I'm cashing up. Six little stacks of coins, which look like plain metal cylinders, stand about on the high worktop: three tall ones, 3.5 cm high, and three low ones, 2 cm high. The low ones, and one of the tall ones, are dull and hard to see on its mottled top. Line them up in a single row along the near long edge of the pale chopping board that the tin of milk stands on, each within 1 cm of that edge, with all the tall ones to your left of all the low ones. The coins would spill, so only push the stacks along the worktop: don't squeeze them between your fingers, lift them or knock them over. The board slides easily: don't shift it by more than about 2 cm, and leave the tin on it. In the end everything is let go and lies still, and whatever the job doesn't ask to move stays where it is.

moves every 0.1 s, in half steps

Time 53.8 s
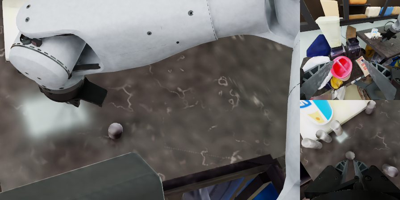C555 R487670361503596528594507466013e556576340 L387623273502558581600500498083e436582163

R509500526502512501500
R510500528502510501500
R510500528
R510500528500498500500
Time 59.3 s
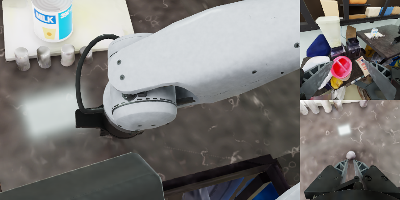C555 R509670347495596527599501514013e578566332 L387623273502558581600500498083e436582163

R495500530
R495500530
R493500529
R493500529
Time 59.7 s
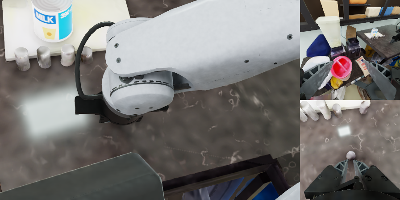C555 R508670352495596527599501514013e577566332 L387623273502558581600500498083e436582163

R493500529
R495500530
R495500530e489490504
R495500530e486490504
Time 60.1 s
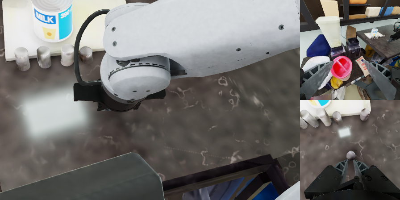C555 R507670358495596527599501514013e575565333 L387623273502558581600500498083e436582163

R496500531
R495500530
R495500530
R493500529
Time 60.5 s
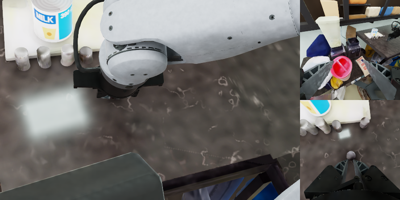C555 R506670364495596527599501514013e573564333 L387623273502558581600500498083e436582163

R493500529
R493500529
R495500530
R493500529
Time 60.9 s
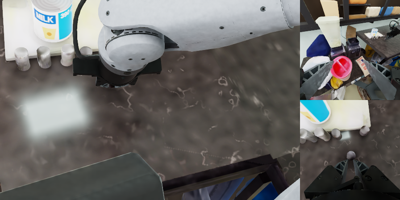C555 R505670370495596527599501514013e572565334 L387623273502558581600500498083e436582163

R493500529
R493500529
R493502529
R493502529
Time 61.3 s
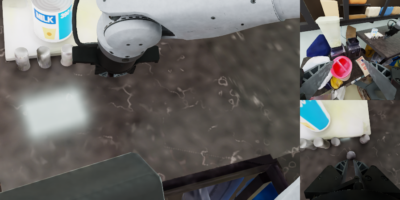C555 R505670376495596527599501514013e569565335 L387623273502558581600500498083e436582163

R493500529
R493500529
R493500529
R494500524
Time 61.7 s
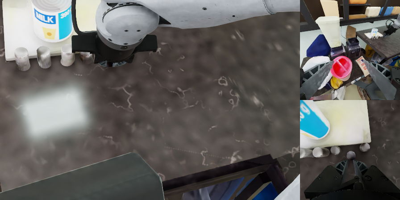C555 R504670382496596527599501514013e567566336 L387623273502558581600500498083e436582163

R494500522
R494500519
R495500514
R495500509
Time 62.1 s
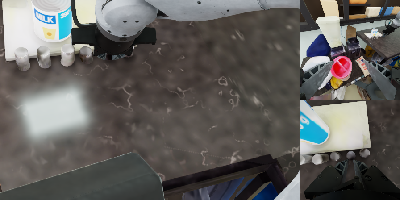C555 R503670385496596528599501514013e566566336 L387623273502558581600500498083e436582163

R497496497
R498490487
R503448476e522466484
R505408470
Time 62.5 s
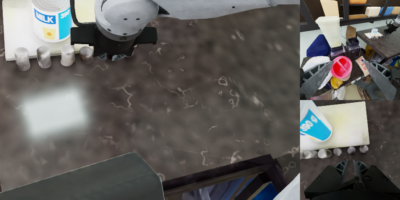C555 R504664381496596526599500514013e567563335 L387623273502558581600500498083e436582163

R502430486
R498474499
hold
hold
hold
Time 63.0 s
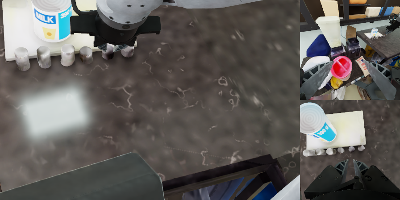C555 R503658380495596527599501514013e571559333 L387623273502558581600500498083e436582163

R500464470500492500540
R496426441500486500540
R490414438502486501540
R491420447503486500536
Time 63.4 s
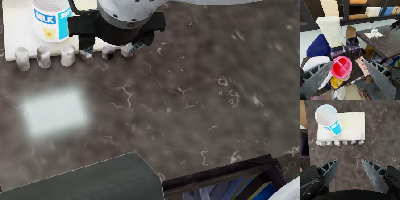C555 R503645369494596526598500522065e576554329 L387623273502558581600500498083e436582163

R495454472503492500524e525500487
R494482495502498501509e514512499
hold
hold
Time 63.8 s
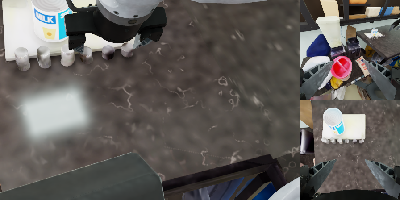C555 R503642367494596527597500524081e578554328 L387623273502558581600500498083e436582163

hold
hold
hold
hold
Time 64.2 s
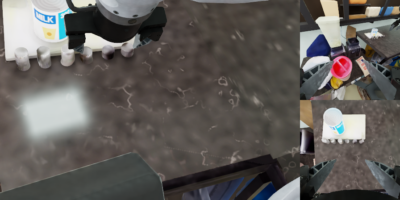C555 R502641367493596527597500524081e578554328 L387623273502558581600500498083e436582163

hold
hold
hold
hold
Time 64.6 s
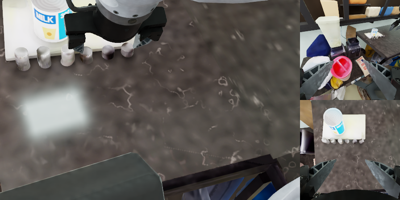C555 R502641367493596527597500524081e578555328 L387623273502558581600500498083e436582163

hold
hold
hold
hold
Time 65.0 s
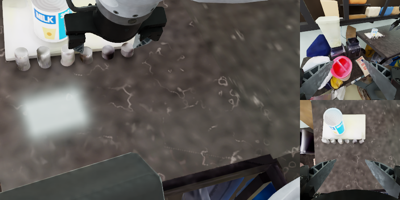C555 R502641367493596527597500524081e578555328 L387623273502558581600500498083e436582163

done
